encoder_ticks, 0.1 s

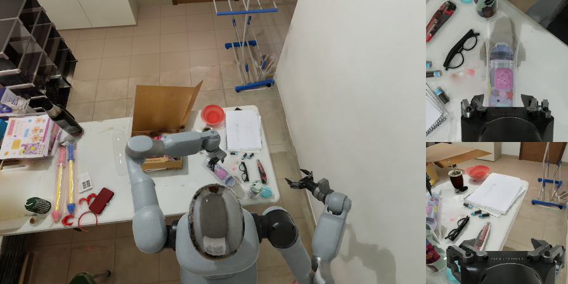R joints -109 63 84 114 14 -27 -66, 297 -448 194, 72 33 -61, 42 -91 -1, 102. L joints -20 -72 82 -87 -19 18 61, 402 -49 111, -11 -15 -98, -67 74 -3, 72. Camera -85 7 1404, 45 -3 -89, -8 -100 -1
803,2766,3008,3346,2209,1739,1292,102,1815,1224,2986,1054,1835,2257,2740,72

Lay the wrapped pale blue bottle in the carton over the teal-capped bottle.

803,2766,3008,3346,2209,1739,1292,102,1815,1224,2984,1051,1837,2260,2740,74
